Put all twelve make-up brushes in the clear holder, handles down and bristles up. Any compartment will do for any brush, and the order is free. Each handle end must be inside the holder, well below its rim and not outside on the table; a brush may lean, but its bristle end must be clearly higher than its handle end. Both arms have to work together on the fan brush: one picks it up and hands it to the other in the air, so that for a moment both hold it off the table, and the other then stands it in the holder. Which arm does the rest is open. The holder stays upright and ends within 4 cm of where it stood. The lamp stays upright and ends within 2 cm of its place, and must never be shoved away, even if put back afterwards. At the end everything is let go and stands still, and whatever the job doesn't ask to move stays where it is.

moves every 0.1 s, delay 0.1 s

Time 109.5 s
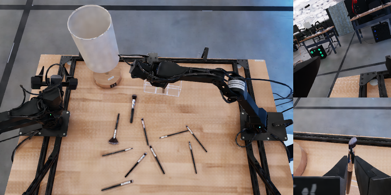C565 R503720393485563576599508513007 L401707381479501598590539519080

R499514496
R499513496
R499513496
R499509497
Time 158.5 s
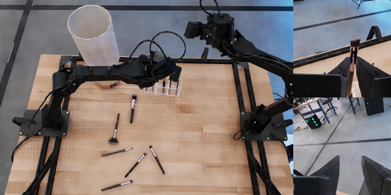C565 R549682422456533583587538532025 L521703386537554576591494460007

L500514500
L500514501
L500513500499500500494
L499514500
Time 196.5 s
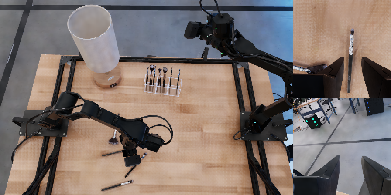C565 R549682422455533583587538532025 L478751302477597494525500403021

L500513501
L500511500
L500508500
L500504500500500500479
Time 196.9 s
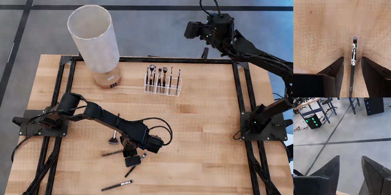C565 R549682422455533583587538532025 L478755303477597494525500403021

L499502501500500500479
L499502501500500500490
L500500501
hold
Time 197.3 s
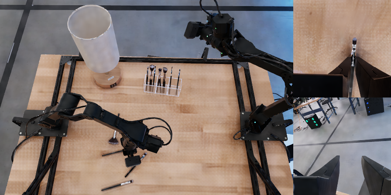C565 R549682422455533583587538532025 L479755303478597494525500403005

hold
L499495500
L499489500
L499486500500502501496
L499484501500504500496
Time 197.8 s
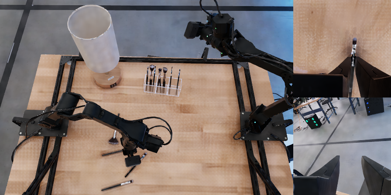C565 R549682422455533583587538532025 L478752303477597494525500403005

L499484500500510500496
L500484500501514500496
L500485500501517500496
L500485501500518500496
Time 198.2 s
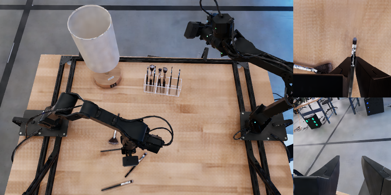C565 R549682422455533583587538532025 L478746303477597499508501400005

L500485501500519500496
L500484501501520500496
L500491501501512500496
L500497500500504500496
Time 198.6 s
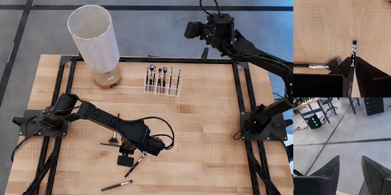C565 R549682422455533583587538532025 L478741303476597505482501402005

hold
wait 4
L507499503501499497496
L525500514504494490496
L550498530509487481496
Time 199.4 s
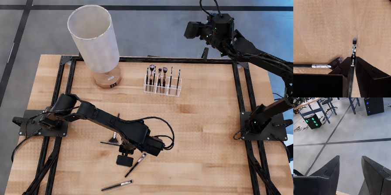C565 R549682422455533583587538532025 L482741305481598506486503401005

L572491549514480472496
L583481565517474465496
L587468581519468460496
L581455594520464457496
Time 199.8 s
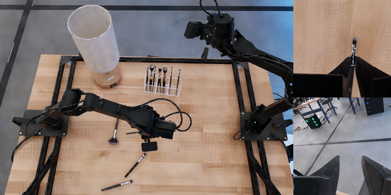C565 R549682422455533583587538532025 L513735329521594528526522406005

L566443602519461457496
L547437602518461458496
L528436595516463461496
L512443581513468466496
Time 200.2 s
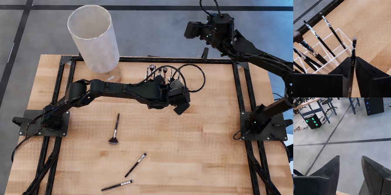C565 R549682422455533583587538532025 L535712369542561567579511440005

L501455561510475474496
L498473536506485484496
L499489513502494494496
L500498501
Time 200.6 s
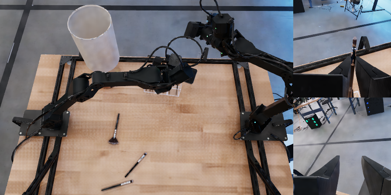C565 R549682422455533583587538532025 L536700386537544582592494461005

hold
hold
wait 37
L500505501
L501511500
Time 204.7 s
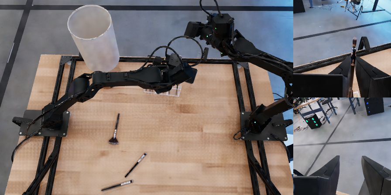C565 R549682422455533583587538532025 L536701385537544582592494461005

L501513500
L500513500
L500513500
L500513500
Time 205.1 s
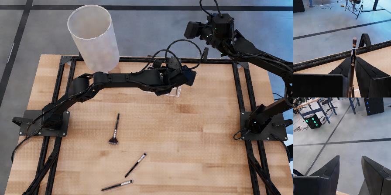C565 R549682422455533583587538532025 L536706385537544582592495461005

L500513500
L500512500
L500513500
L500513500
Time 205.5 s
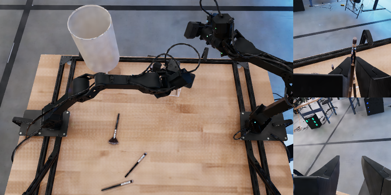C565 R549682422455533583587538532025 L536711385537544582592494461005

L500512499
L500512499
L500512499
L500513498
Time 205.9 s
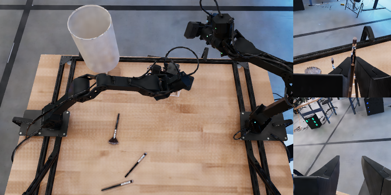C565 R549682422455533583587538532025 L536716385537544582592494461005

L500513498
L500513497
L500513497
L499512497
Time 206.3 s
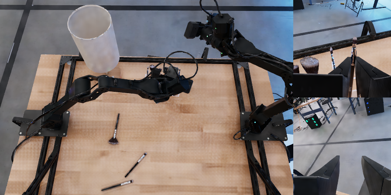C565 R549682422455533583587538532025 L535722384537544581592494461005

L499508499
L500505499
L500505499
L500504499500500500514
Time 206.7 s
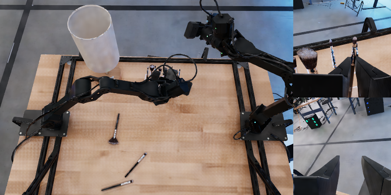C565 R549682422455533583587538532025 L535724384537544582592494461005

L500502500500500500514
L500500500500500500511
hold
hold
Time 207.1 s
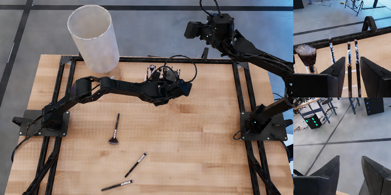C565 R549682422455533583587538532025 L535725383537544581592494461018

hold
hold
L499496497
L497491493
L496488492500500500508
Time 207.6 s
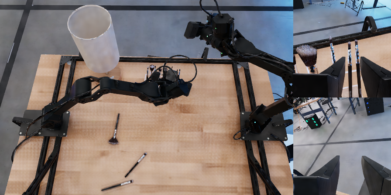C565 R549682422455533583587538532025 L535723382537544581592495461018

L496488492500500500508
L497488492501500500505
L496488492
L498492496
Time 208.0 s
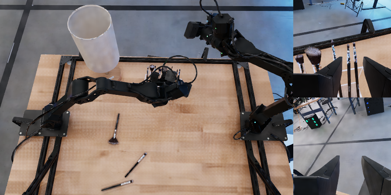C565 R549682422455533583587538532025 L534719379537544582592495461025

L499497498
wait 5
L501501498499501500500
L504507490496504502500
L506516480492507505500
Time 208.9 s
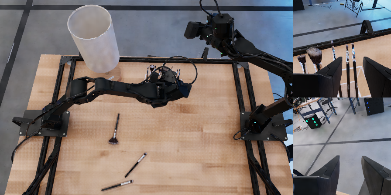C565 R549682422455533583587538532025 L534719377538545580591495459025

L507524469488511507500
L506532459484513509500
L502536449481514512500
L496539442478514514500
